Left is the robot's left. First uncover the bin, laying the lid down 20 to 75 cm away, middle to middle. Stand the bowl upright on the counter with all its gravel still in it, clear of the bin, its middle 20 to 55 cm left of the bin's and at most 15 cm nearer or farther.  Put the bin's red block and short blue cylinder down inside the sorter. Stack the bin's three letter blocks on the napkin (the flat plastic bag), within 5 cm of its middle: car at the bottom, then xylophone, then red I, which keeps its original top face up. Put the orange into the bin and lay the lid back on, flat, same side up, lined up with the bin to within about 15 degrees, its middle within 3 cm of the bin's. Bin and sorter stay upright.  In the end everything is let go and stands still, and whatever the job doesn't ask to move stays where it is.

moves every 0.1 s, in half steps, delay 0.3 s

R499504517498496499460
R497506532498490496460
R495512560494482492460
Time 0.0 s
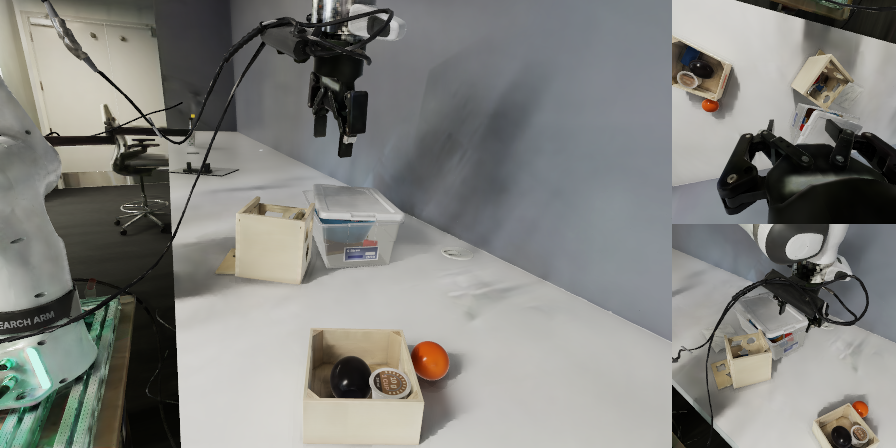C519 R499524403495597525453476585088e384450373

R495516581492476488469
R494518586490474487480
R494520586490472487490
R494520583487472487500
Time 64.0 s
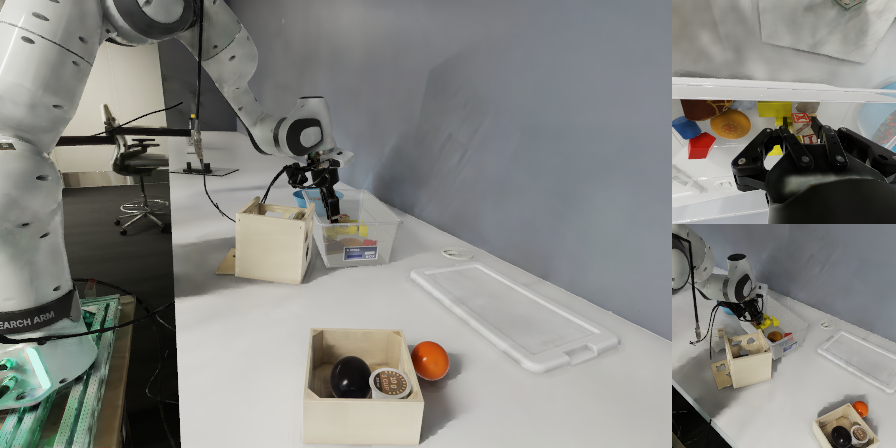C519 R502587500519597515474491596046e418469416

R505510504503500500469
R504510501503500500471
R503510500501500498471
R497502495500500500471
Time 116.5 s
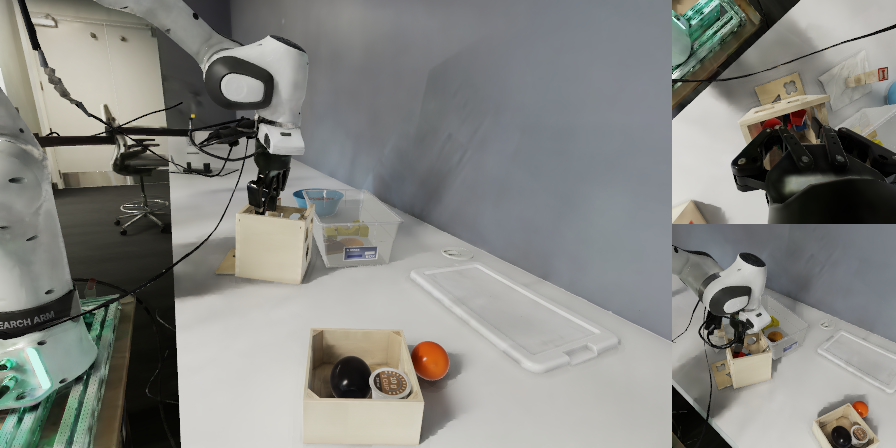C519 R463562441483596523534484592048e380450373

R566488407489496501500
R554498425490496502500
R555506426490494502500
R559510425489492501500
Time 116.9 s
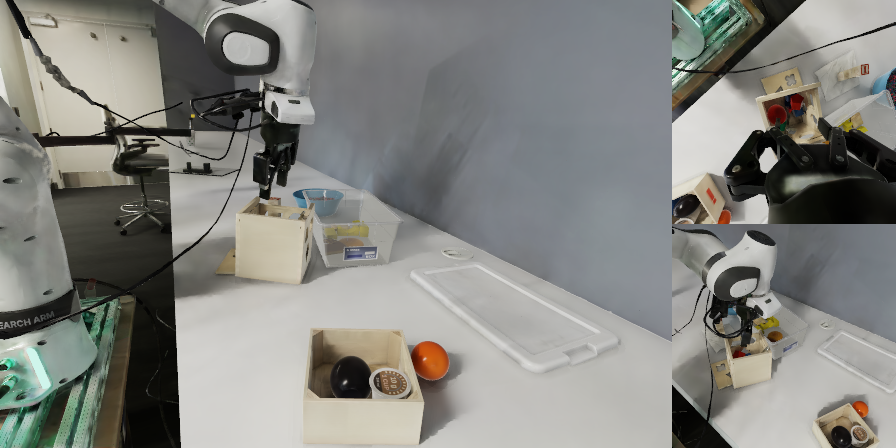C519 R470550433485596524533482593068e376450370

R567512415487492503500
R558510429487494503500
R561512426487494503500
R563514423489492501500
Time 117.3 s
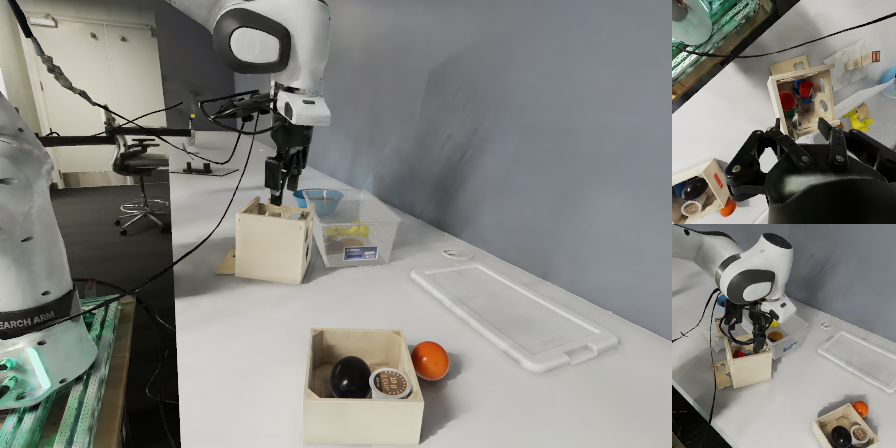C519 R478551423487597522531483594068e379450371

R568516414489490501500
R558512426489492501500
R561514423489492501500
R565516421487492500500
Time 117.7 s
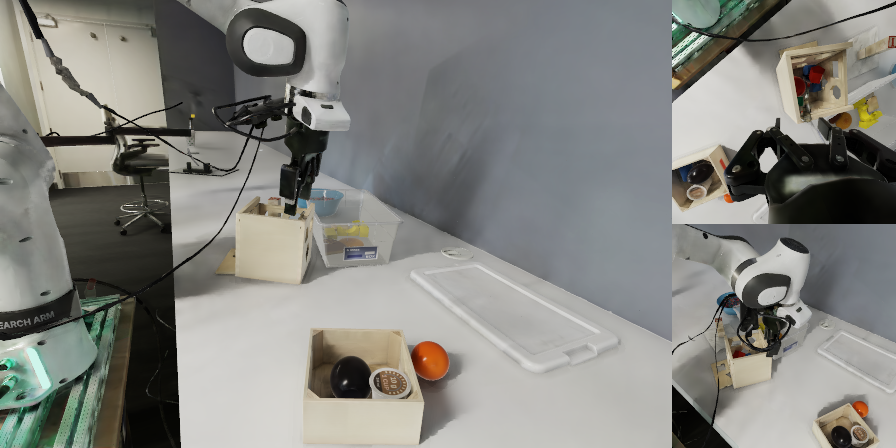C519 R484553415487597520528484595068e383450372

R571520413487492500500
R561518426488494498500
R565520424488492498500
R569522419488492498500
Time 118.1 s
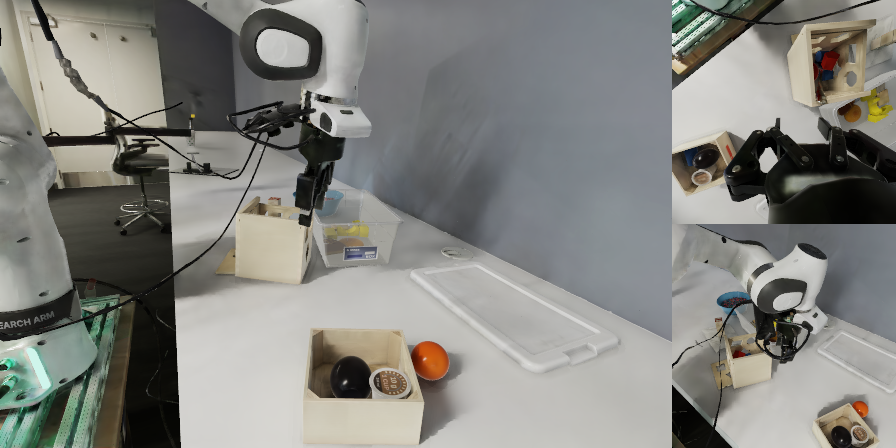C519 R492555406488598518525485596068e389450374

R577522413487490497500
R565520424488492498500
R566522422488492498500
R569524419488492498500
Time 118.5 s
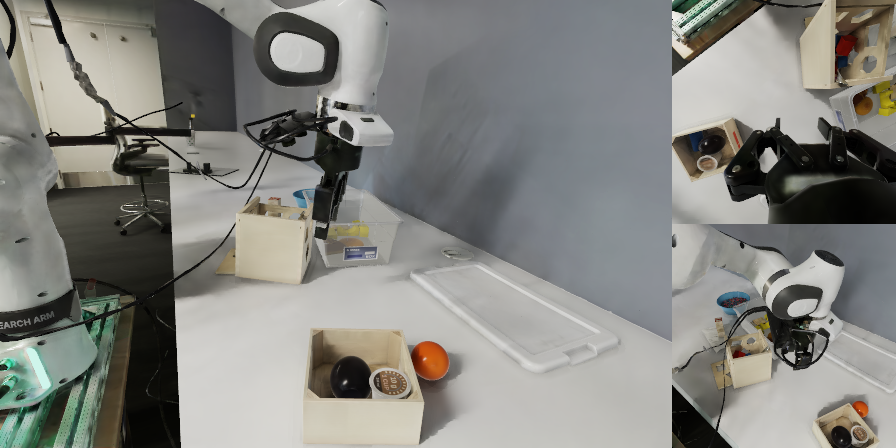C519 R499558398489598516522486597068e394451376

R574526413488492498500
R564520426488494498500
R565522424490494500500
R568524424491492498500
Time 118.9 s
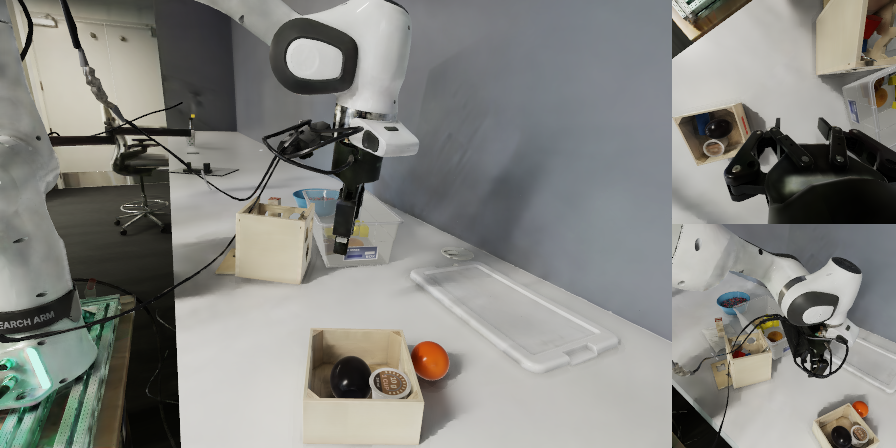C519 R507561389491599514518488598068e401452378

R574526416491492498500
R563524430493494499500
R564526431493496499500
R568528429493494499500
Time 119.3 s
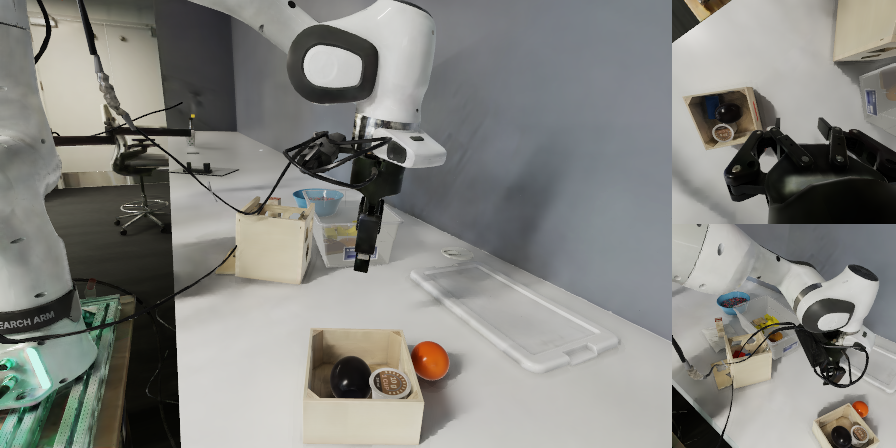C519 R514564379492599510514491599068e408454379

R575532422494494498500
R563526433496496499500
R562530434494496501500
R558530439494496501500
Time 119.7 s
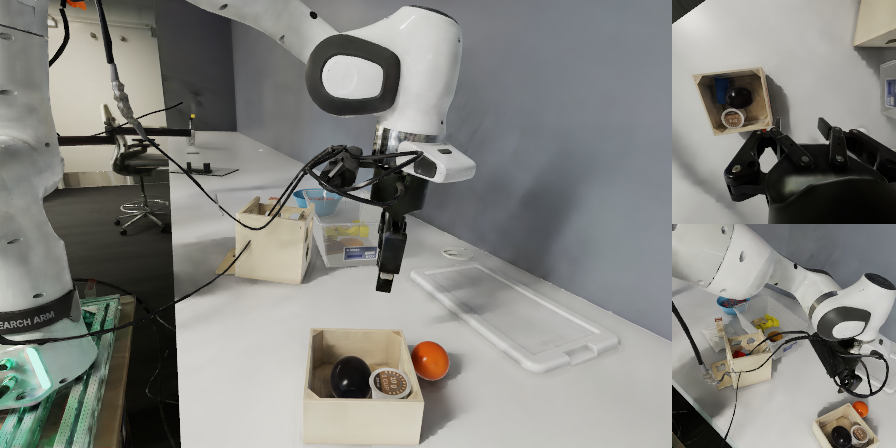C519 R521567371494599508511493599068e415457381

R558528442
R553526445
R546524450496498499500
R539518459
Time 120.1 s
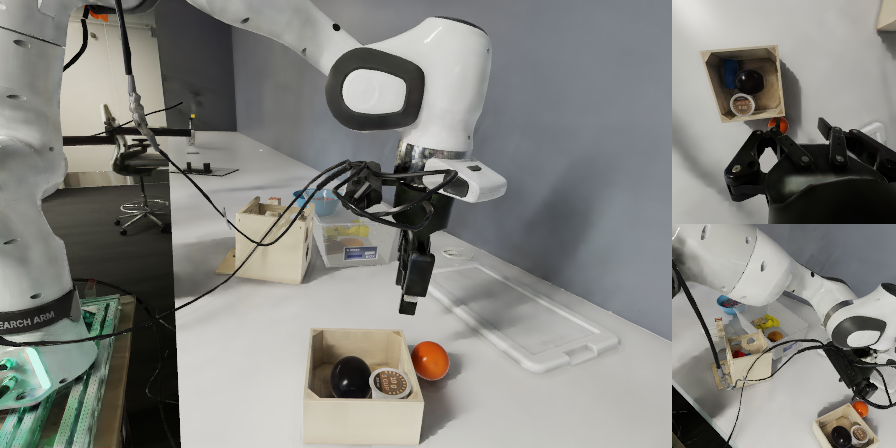C519 R528571363495600506509494599068e422461381

R532518467
R528516472
R524516473
R523518472
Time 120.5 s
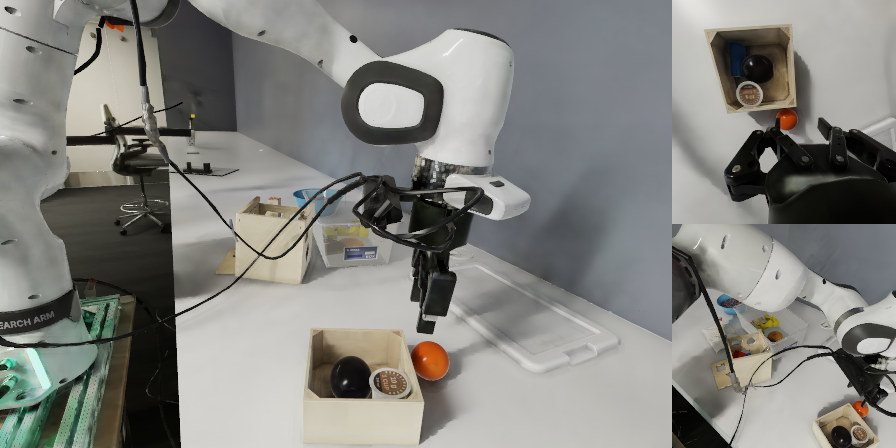C519 R533574358495600505508495600068e428464381

R523518472
R522518474497498500500
R521514478
R518510481
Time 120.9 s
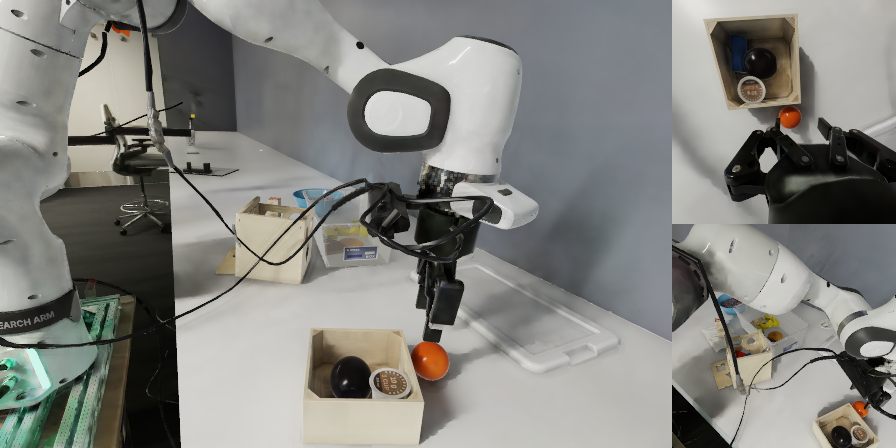C519 R534576356496600505508495600068e430465381

R516506484
R514504486
R513502485
R511504486
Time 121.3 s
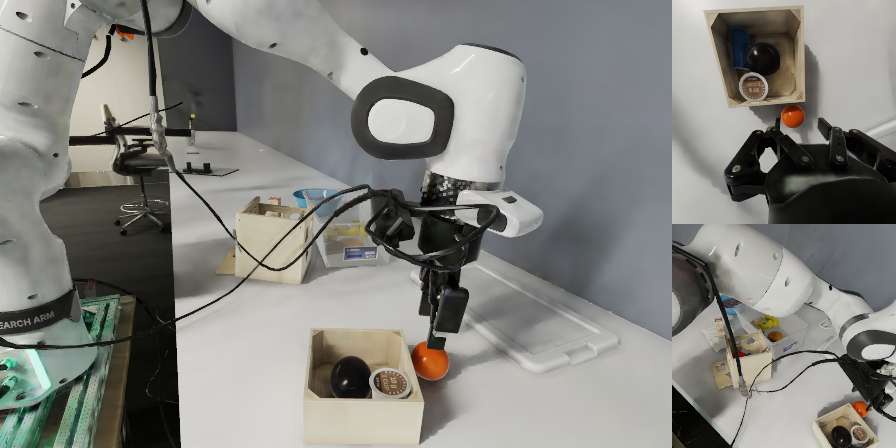C519 R535578355496600504507496600068e431467381

R506504492
R503502497
hold
R496498505
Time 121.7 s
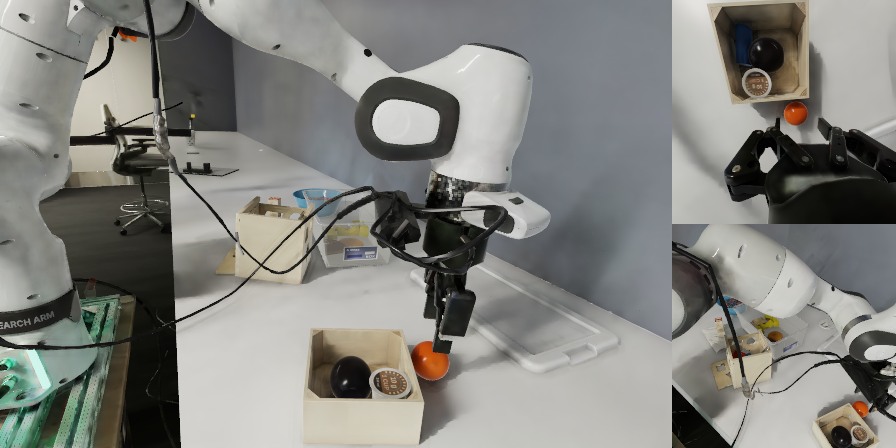C519 R537578353496600504507497600068e432467381

R495496506
R495496503
R496498502
R496498502
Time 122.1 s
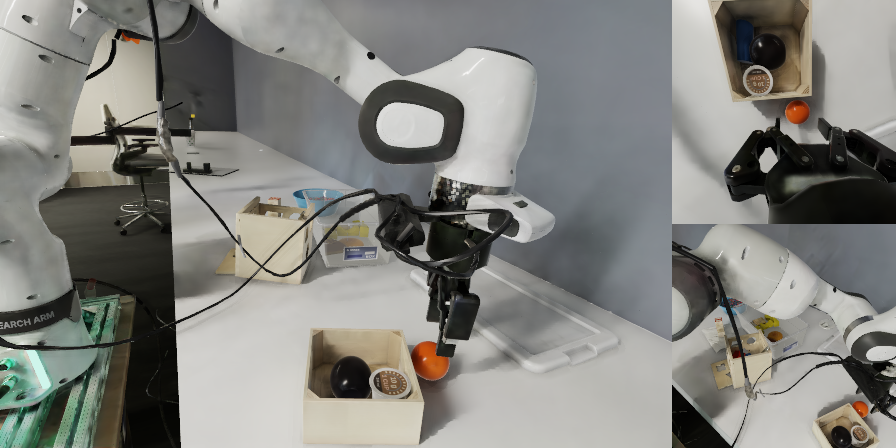C519 R538579353496600503507497600068e433468381

R497498500
hold
hold
hold
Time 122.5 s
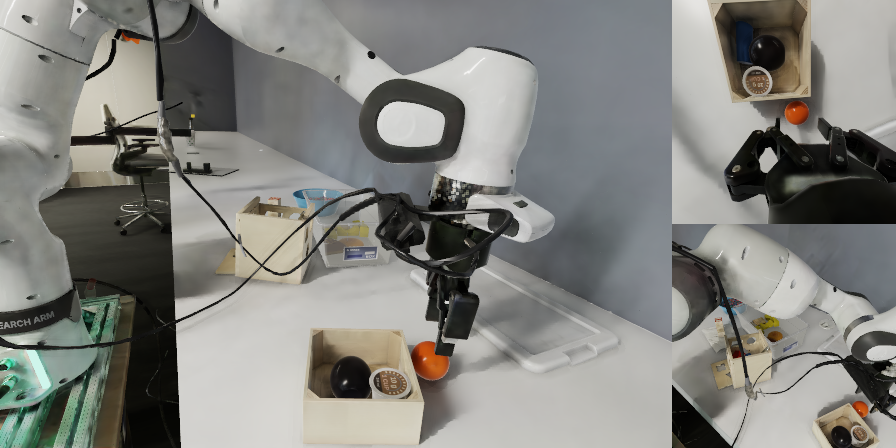C519 R537578353495600504507497600068e433468381

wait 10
R497518503
R497536503
R499560504
R503578500
R509576495
R511566493
R512548492
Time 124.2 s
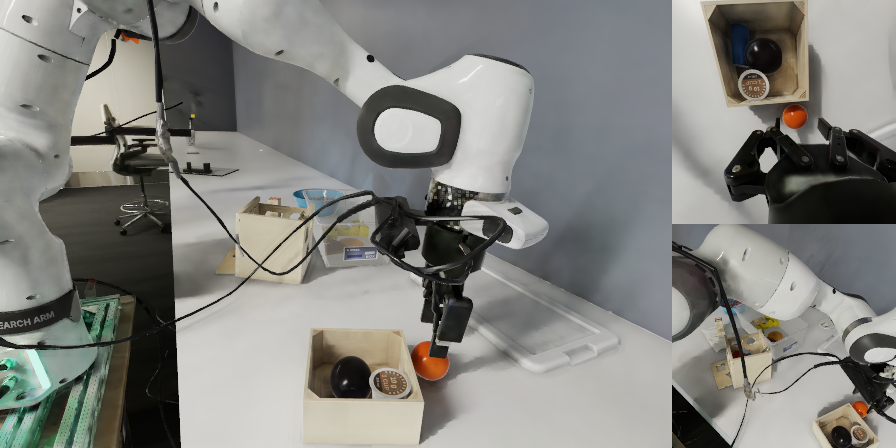C519 R536581354494600505507495600068e434469381

R512534492
R512522492
R512516492
R512514492498498496469
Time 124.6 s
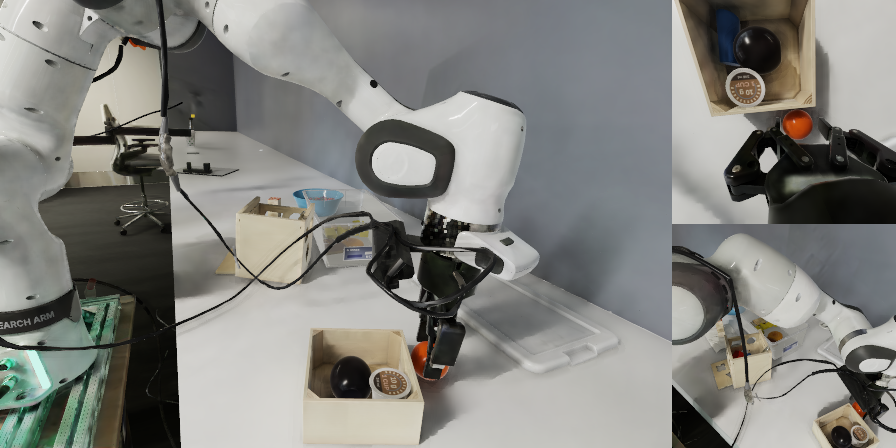C519 R535590355493600505508496600068e437471381

R512514492498498496469
R511514493500498497460
R507512495498498499460
R505512497498498499460
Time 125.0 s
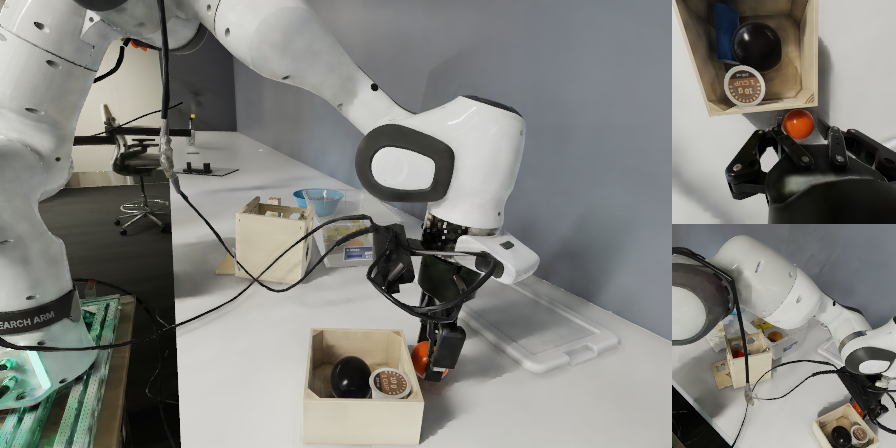C519 R536591354494600505508496600054e437471381

R503512497498500499460
R500494497499500502460
R496476499
R494440511
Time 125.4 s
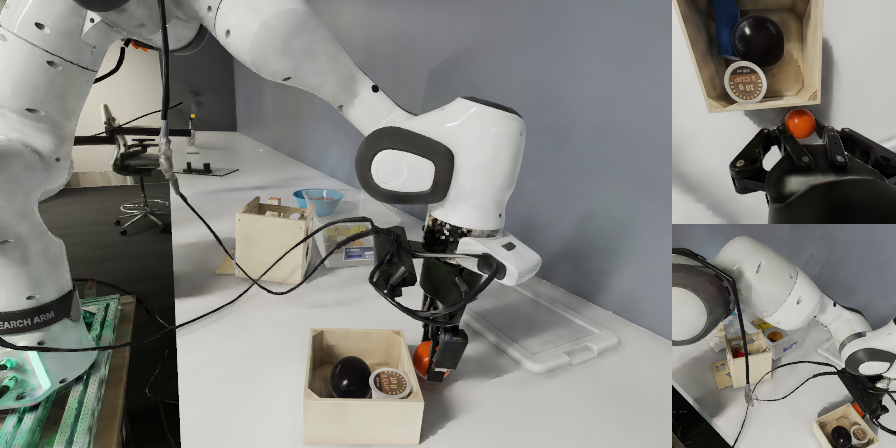C519 R537591354495600505507496600052e437472381

R492404522497500500490
R486380558
R476368592
R469386604495502503490
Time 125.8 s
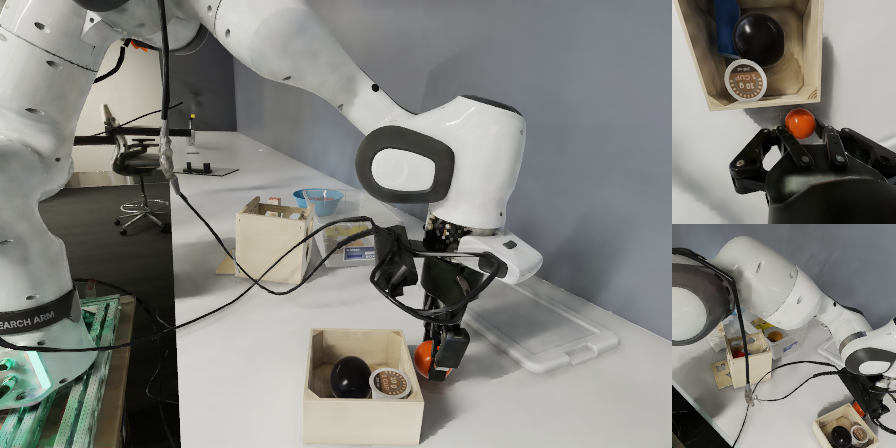C519 R538589354496600505506495600052e436471382

R465412603492502504490
R461436592492504504490
R461460561493504505490
R460464558493504505490
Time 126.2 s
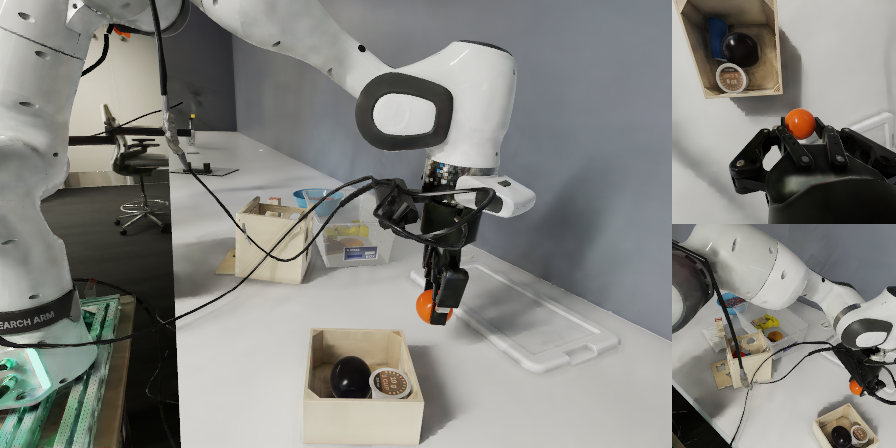C519 R539574367498600505505495600052e430466383

R461464561493504505490
R460460574492504504490
R463462560492504504490
R462462565492504504490
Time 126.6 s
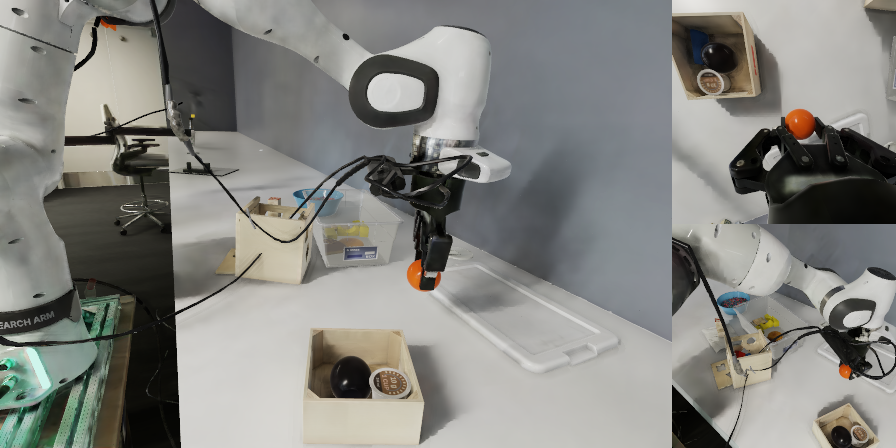C519 R537569379499600504504496600052e425463386

R463462568492504504490
R462462575492504504490
R464468556492504504490
R463468560492504504490
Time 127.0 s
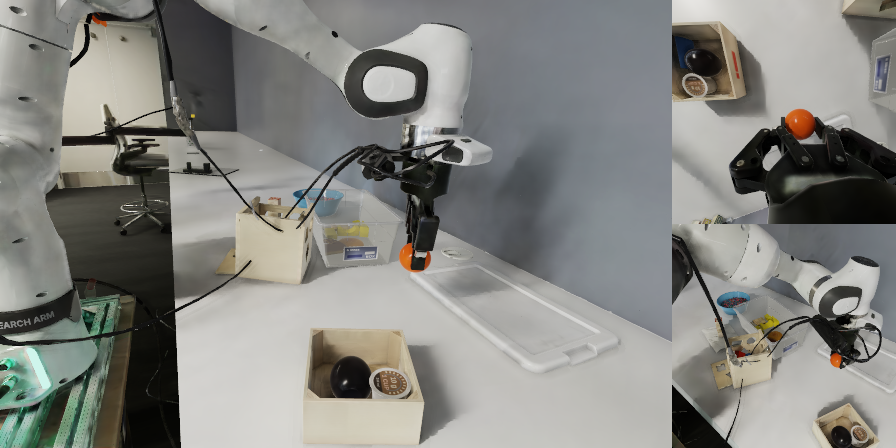C519 R536567391500600502504498600052e423462388

R464468563492504504490
R463466573492504504490
R467470556492504504490
R470468558490504502490
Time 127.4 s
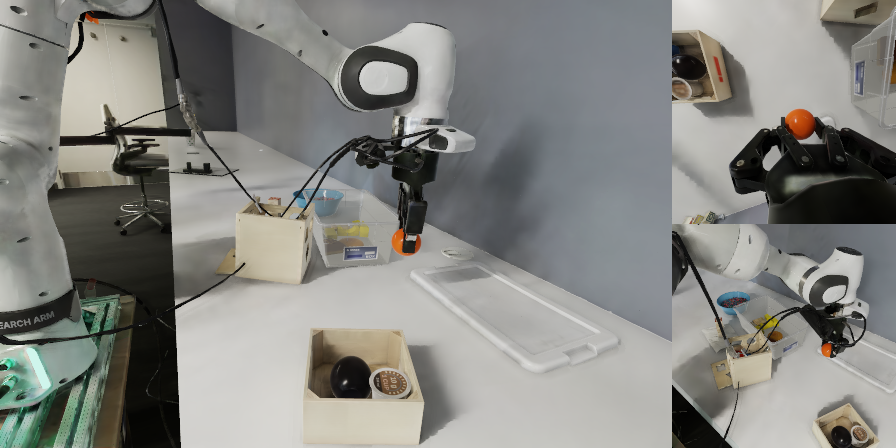C519 R534564402500600501504499600052e421461390

R473468561490504502490
R473466571490504502490
R477468553490504502490
R479468558489504501490
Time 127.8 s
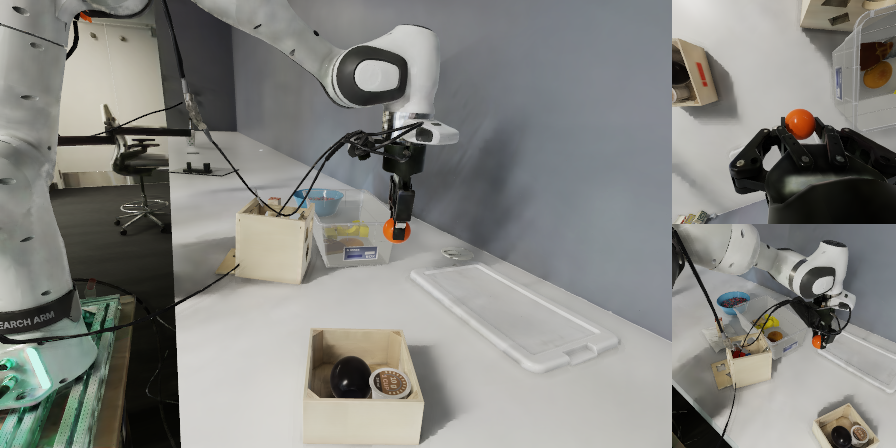C519 R531563415500600500503500600052e419460393

R479470560489506501490
R480470572489506501490
R483474556489506501490
R486478558489504501490
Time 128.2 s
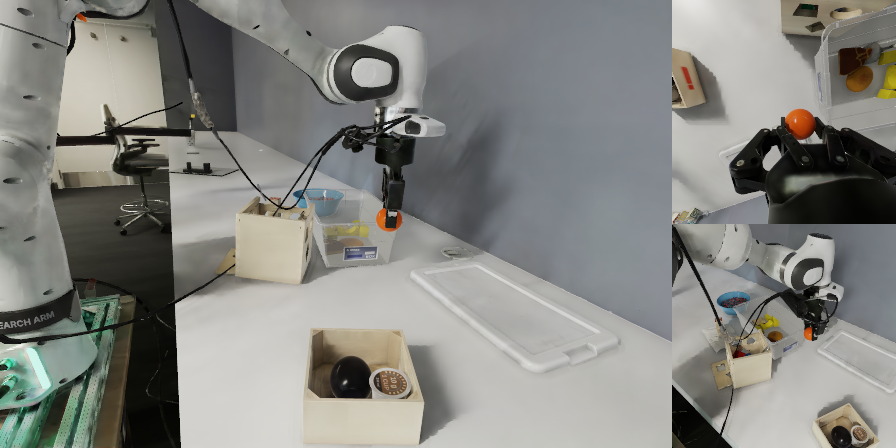C519 R529561425501600499503501600052e418460395

R489482561489504501490
R488484571487504503490
R491486555487506503490
R492492553489506501490
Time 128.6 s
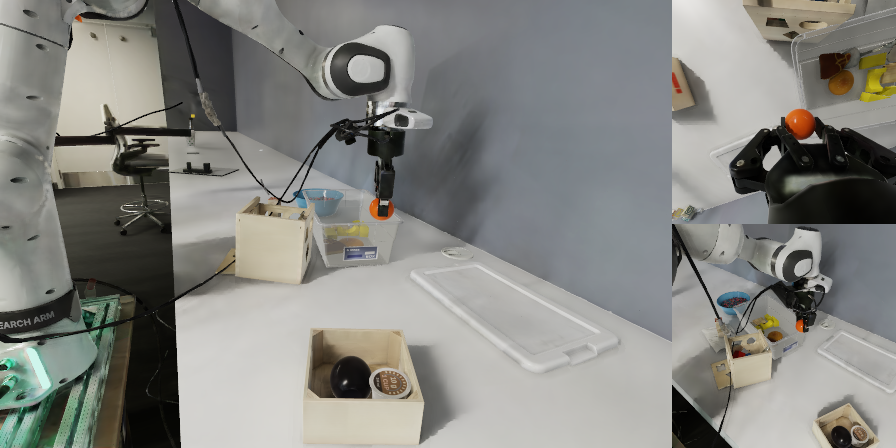C519 R527559437501600499503501600052e418461398

R495496547487506500490
R496496543487504500490
R495494540489504501490
R496492533489504501490
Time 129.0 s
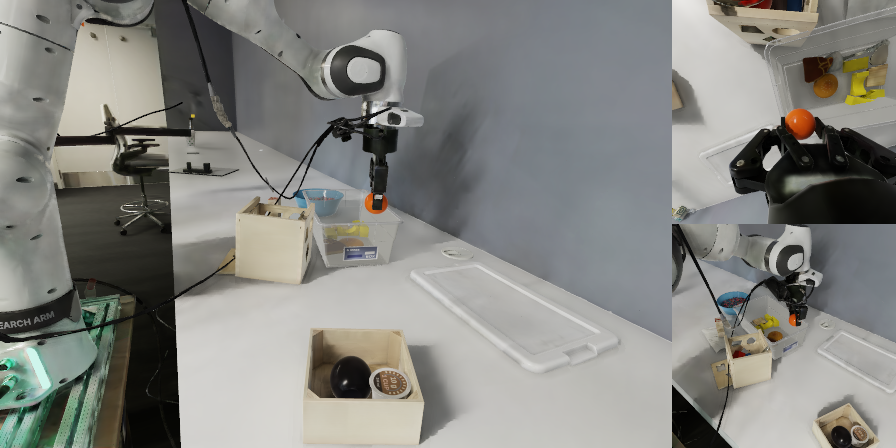C519 R525559448501600498503502600052e419463401

R497490523489506501490
R497494513489506501490
R498496506490506500490
R497500503490506500490
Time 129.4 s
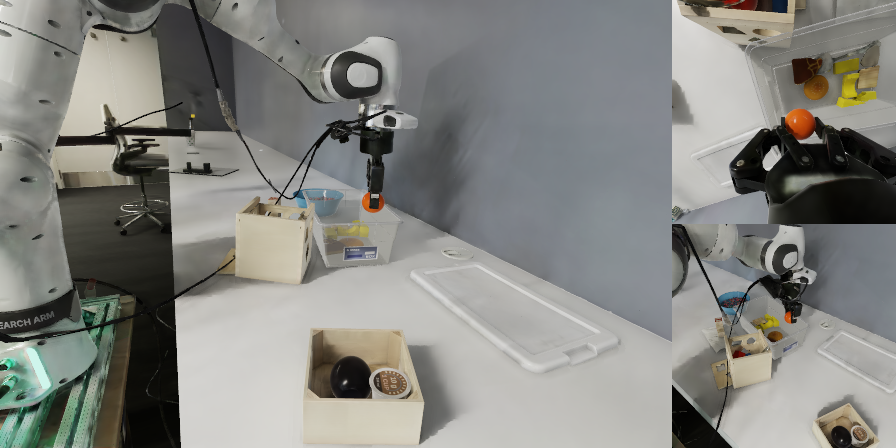C519 R525561456501600497502503600052e420465404

R499500502490506500490
R499502504490504500490
R499500504491504498490
R502494501491504498490
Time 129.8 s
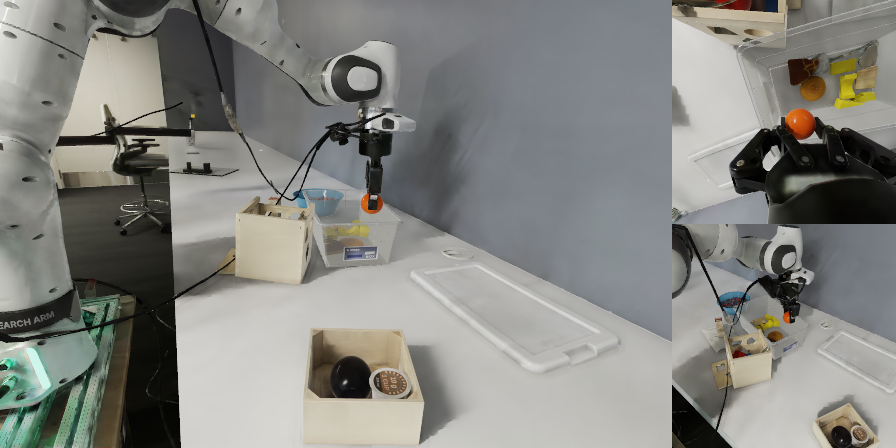C519 R524563457501600497503503600052e421466406

R503490500491504498490
R504486498493504496490
R505486497493504496490
R504486495493504496490
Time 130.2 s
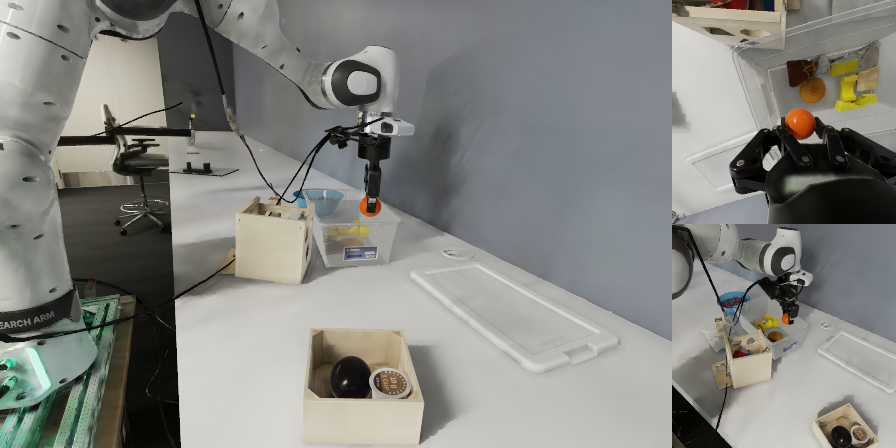C519 R524565458500600496502504600052e422466407

R501488496493504499490
R498490496494504501490
R497494495
R499498494
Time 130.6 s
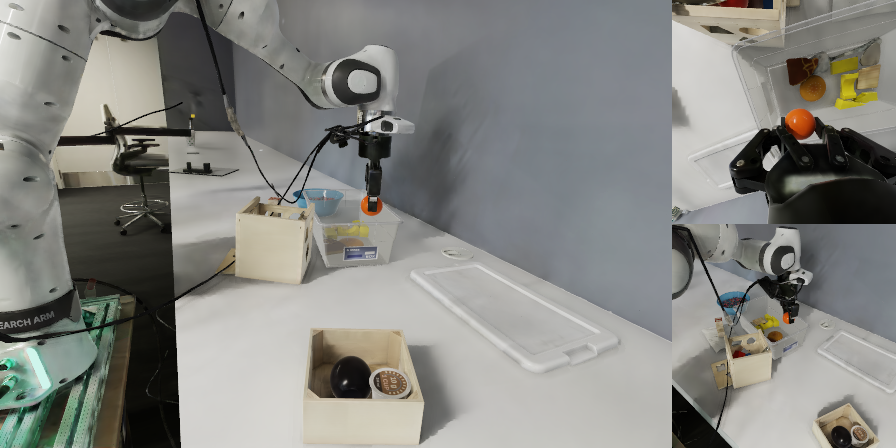C519 R524564459502600494504506600052e422466407

R499502494
R501502496
hold
hold
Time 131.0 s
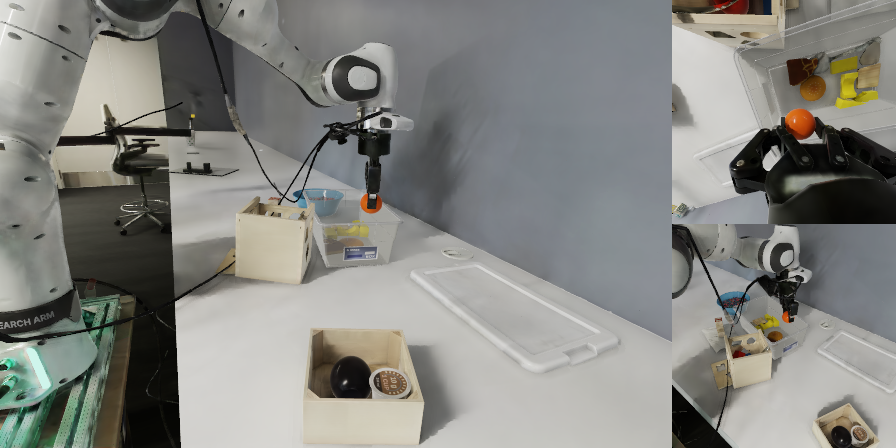C519 R524563458501600493505507600052e422467407

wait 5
R500514500
R500528500
R503556500
R504582501
R506586502
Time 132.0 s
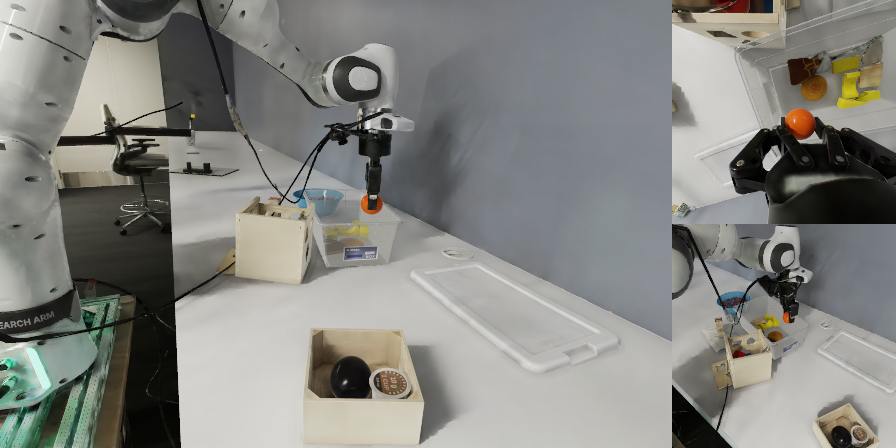C519 R524563458501600492505508600052e422467408

R506594502
R506596502
R505570504505500497490
R502556504507500498490
